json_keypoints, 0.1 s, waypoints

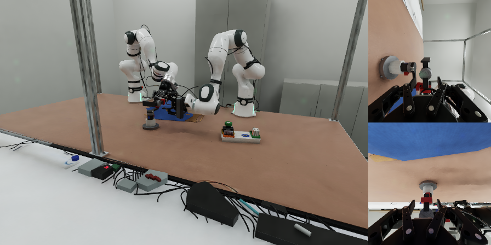R 438 18 140, 74 5 -67, -7 100 0, 68. L 538 117 175, 4 -100 0, 0 0 100, 68. Camera 1665 804 487, -85 -41 -32, -43 90 0
{"right": {"points": [349.4, 11.4, 220.1, 441.3, -26.2, 139.7, 435.0, 61.7, 139.6]}, "left": {"points": [533.6, 236.5, 174.3, 537.8, 116.7, 218.5, 538.2, 116.5, 130.6]}}

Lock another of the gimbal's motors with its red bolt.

{"right": {"points": [355.5, 13.1, 215.3, 447.1, -25.2, 134.8, 441.6, 62.5, 134.9]}, "left": {"points": [543.6, 219.1, 170.2, 552.2, 99.6, 214.6, 552.5, 99.2, 126.8]}}
